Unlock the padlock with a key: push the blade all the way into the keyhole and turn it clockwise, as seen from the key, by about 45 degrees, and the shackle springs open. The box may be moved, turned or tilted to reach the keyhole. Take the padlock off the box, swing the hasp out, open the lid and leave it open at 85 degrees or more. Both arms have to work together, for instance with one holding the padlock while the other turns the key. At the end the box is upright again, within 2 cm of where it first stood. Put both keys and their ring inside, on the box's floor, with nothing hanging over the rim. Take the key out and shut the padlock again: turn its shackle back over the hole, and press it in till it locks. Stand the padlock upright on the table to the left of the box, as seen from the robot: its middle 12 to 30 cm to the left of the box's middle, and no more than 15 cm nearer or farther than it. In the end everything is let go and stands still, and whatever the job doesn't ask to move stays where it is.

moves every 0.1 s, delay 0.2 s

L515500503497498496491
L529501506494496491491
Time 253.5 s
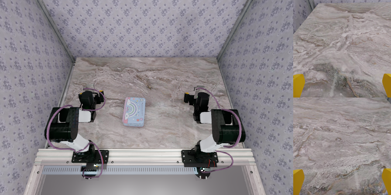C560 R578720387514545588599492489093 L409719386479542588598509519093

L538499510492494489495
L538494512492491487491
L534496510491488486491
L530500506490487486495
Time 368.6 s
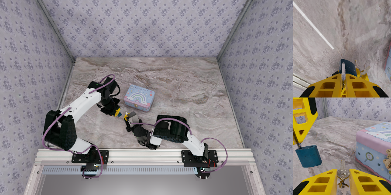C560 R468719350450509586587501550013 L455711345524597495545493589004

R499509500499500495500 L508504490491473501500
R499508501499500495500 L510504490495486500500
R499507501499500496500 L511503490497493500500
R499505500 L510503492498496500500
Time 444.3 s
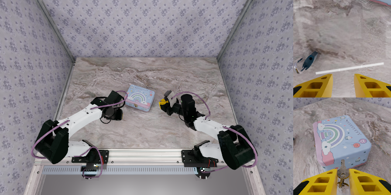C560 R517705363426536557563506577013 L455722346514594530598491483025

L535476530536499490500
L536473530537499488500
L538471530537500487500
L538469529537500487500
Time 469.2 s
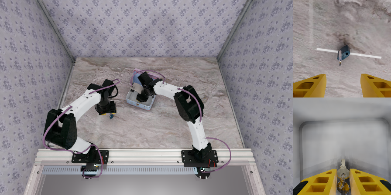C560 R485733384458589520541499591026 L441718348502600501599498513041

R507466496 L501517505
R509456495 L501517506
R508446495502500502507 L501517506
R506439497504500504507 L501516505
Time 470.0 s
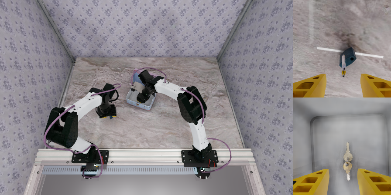C560 R487724381460590517541501591034 L441725347501600501599498514041

R504457499504501504500 L500508503
R503454500505501505500 L500507503
R502453501505501505500 L500507503
R502454501505500505500 L500506502
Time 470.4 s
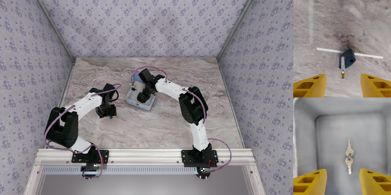C560 R488722380461591516541502591039 L441725347502600501599498513041

R502455501505501505500 L500504502
R503458501505501505500 L500501502
R502461501505501505500
R502462502505501505500
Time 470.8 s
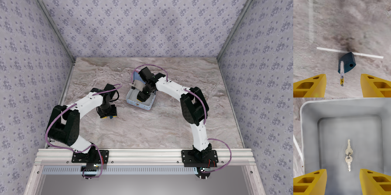C560 R488719380461591516541502591039 L441727348501600500599499514041

R501463502506501505500
R501464502506501505500
R501464503506501505500
R501467503505500505500
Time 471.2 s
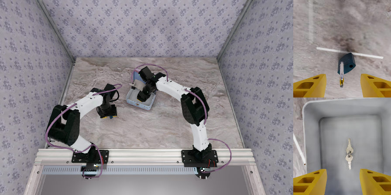C560 R488718380461591516541501591039 L441727348501600500599499514041

R500476503504500504500
R500489501
hold
R501504499
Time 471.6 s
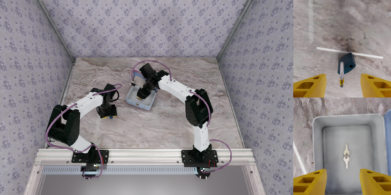C560 R488709380457588521541498591039 L441727348501600500599499514041

R501504499
R501504499
R501504499
R500504499
R500504499
R500504499
R500504499
R500504499
R501504499 L500500500500500500494
R501504499 L500500500500500500494
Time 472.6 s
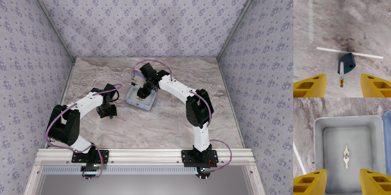C560 R488709380457588521541498591039 L441727348501600500599499514041

R501504499 L500500500500500500488
R500503500 L500500500500500500488
L500500500500500500488
L500500500500500500490
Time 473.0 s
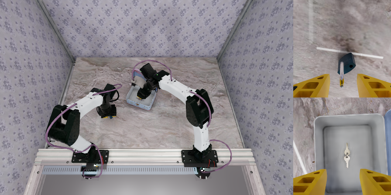C560 R488709380457588520541499591039 L441727348501600500599499514026

L500500500500500500493
hold
hold
hold
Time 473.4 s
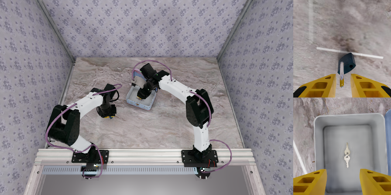C560 R488709380457588520541499591039 L441727348501600500599499514017

hold
L500499500500500500494
L500498500500500500494
L500498500500500500492
L500498500500500500493
L500498500500500500495
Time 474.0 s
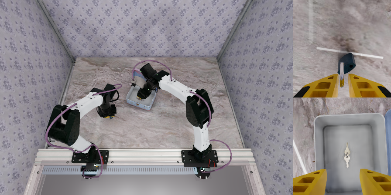C560 R488709380457588520541499591039 L441727348501600500599499514008

hold
hold
hold
L500498500500500500504
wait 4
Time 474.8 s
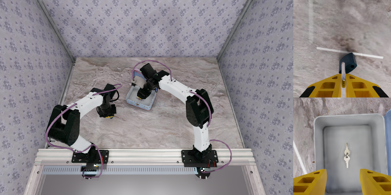C560 R488709380457588520541499591039 L441727348501600500599499514004

hold
R490502489503503506500
R481505478507505512500
R482499479507505512500
